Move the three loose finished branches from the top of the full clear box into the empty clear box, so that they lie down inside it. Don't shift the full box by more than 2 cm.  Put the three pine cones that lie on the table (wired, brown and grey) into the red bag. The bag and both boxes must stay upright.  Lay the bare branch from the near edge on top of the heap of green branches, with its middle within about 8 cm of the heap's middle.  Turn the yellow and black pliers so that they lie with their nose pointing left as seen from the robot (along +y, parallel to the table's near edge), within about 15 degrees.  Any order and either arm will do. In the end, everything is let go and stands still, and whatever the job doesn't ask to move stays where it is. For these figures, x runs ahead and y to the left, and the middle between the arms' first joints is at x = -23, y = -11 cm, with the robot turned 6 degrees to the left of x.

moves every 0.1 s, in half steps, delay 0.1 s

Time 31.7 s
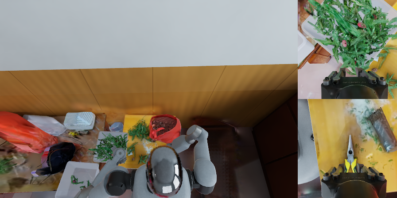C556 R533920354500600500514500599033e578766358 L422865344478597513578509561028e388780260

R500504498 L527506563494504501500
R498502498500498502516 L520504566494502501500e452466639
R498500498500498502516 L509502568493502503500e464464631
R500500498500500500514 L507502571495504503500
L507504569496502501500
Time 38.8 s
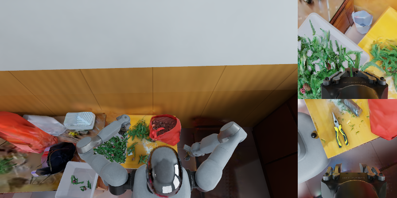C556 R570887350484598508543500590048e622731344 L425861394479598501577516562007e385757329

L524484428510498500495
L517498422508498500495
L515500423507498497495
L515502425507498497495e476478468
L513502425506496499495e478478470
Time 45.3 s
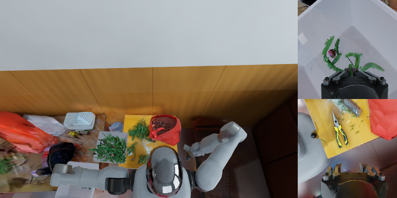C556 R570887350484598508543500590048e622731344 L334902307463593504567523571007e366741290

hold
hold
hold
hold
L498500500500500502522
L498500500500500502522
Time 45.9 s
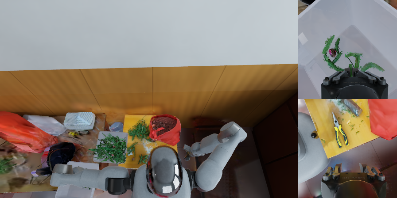C556 R570887350484598508543500590048e622731344 L334903307463593504567524571009e366741290

L500500502500500500518
L500498502500500500506
hold
hold
hold
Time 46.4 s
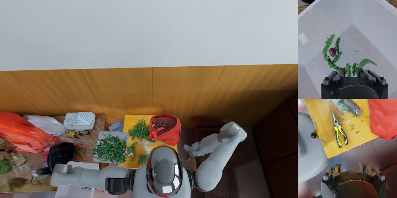C556 R570887350484598508543500590048e622731344 L334903307463593504567524570028e366740290

hold
L518458500500506500500
L535416498500514498500
L553402493501516496500
L569408493499516496500
L578412491499516494500
L580412491501516494500
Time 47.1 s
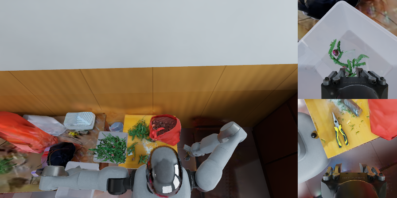C556 R570887350484598508543500590048e622731344 L342881305463593508575525561028e365721283

L580426491501514496500
L585442495501514496500
L584462502499514496500
L578474507499514496500e504480509
L577488515501512496500e501496515
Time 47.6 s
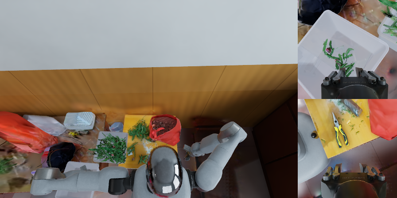C556 R570887350484598508543500590048e622731344 L360865305466593513583523551028e366707279

L573496514500510498500
L576504519499510496500
L575508521499510496500
L571510522500512498500
L573510522500512498500
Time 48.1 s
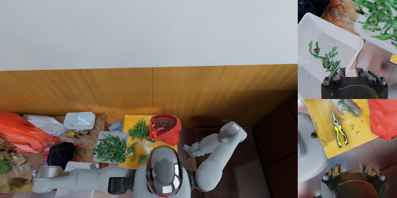C556 R570887350484598508543500590048e622731344 L379865310469594517589522541028e366712282

L571510522501510496500
L571510522501510496500
L569512522498512498500
L573514522498514498500
L570514524500514498500
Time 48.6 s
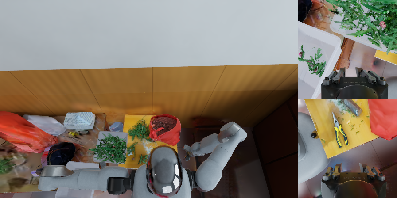C556 R570887350484598508543500590048e622731344 L396868315472594519593521531028e365724285

L569516520500514498500
L567516519500516498500
L567518519498516498500
L567520519498516500500
L565520521500516500500
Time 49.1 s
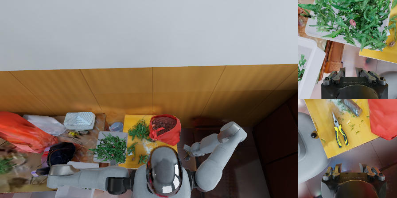C556 R570887350484598508543500590048e622731344 L413872320475594523596521517028e366739289

L564522518500516500500
L562524518498518500500e517566506
L562524518498518500500e520564502
L558524517498516500500
L560526516498518500505
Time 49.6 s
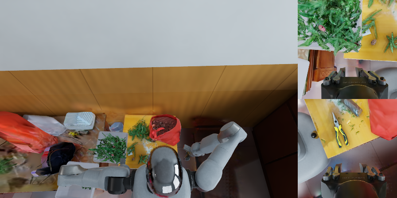C556 R570887350484598508543500590048e622731344 L430878325480595525598521501028e370756292

L556526523500518500505
L554532524498520500500
L549536529498520502500
L539542537498522502500
L532544540498522502500
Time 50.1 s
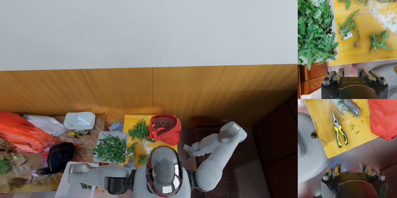C556 R570887350484598508543500590048e622731344 L443885331484595527597520484033e376768297

L517548545498520502500
L512550546498522500500
L500548545498520502500e517518516
L496540536497514503500
L497532532498510502500
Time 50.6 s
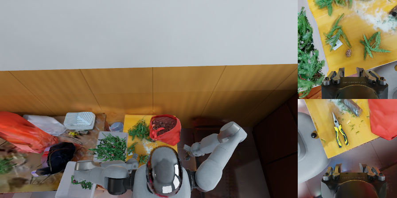C556 R570887350484598508543500590048e622731344 L448897343489596527591520464033e382774302

L498520518498506500500
L497516514500506502500
L501518513498508500500
L501516515498506500500e508496528
L497514514500504502500e508494530
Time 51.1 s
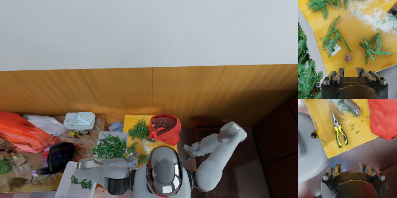C556 R570887350484598508543500590048e622731344 L448901347491596527589520459033e383775305

L502512511500504500500
L502512509500504500500
L499512512500504500500
L502512511498506500500
L499508506e504494519
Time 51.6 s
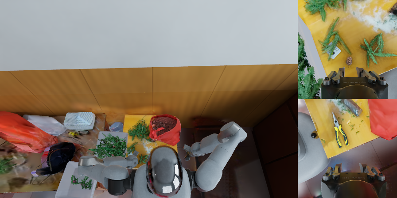C556 R570887350484598508543500590048e622731344 L448904350492596527587520455033e385775309

Le503496515
hold
hold
hold
L498526508500502500500
L497552516500506502500
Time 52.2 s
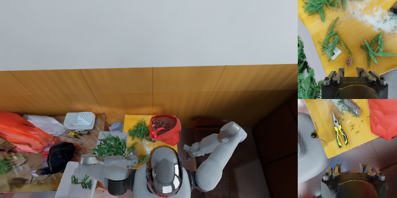C556 R570887350484598508543500590048e622731344 L448905350493596527587519454033e386775312

L491562521499506504500
L489562522499504504500
L488548518
L489536512
L493518505500500500468e509502514
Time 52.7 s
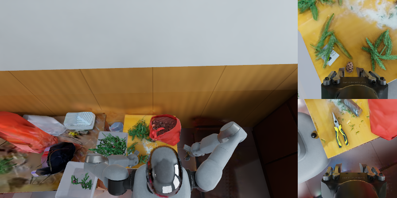C556 R570887350484598508543500590048e622731344 L447919355492596527584521451033e392780315

L496506499500500500468e504496511
L498500502500500500479
L500500502500500500482
L500500502500500500482
L498502500500500500482
L507482497
L515460495
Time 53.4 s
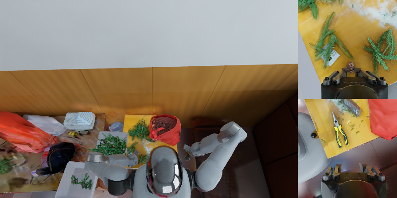C556 R570887350484598508543500590048e622731344 L447919355492596527584521450020e393780316

L523448497
L526448495
L517468496
L511488498
hold
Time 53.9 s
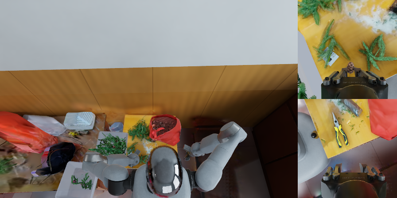C556 R570887350484598508543500590048e622731344 L451910354493596527584520450020e389776316

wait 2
L519456498503502497490
L540414497506502493490
L560396497507504487490
L566396496507506485490
L562406514507504487490
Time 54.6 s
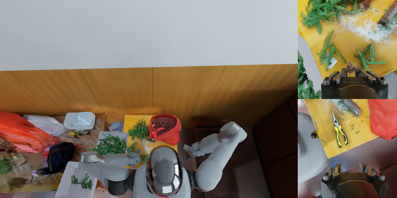C556 R570887350484598508543500590048e622731344 L458891354498595531585518450020e385772316

L565414529507504489490
L559430548507504489490e507482534
L554446551504504491490e511482541
L547456554506504493490
L544462549506502493490
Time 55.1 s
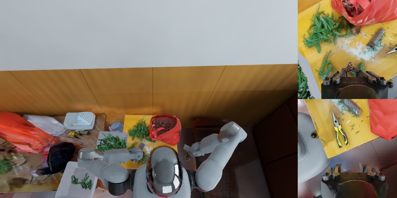C556 R570887350484598508543500590048e622731344 L471876364506593535584514448020e385767320

L527476533503502495490
L529476535503502495490e513482536
L534472542503502495490e517478545
L528474539505502497490
L527480535503502497490
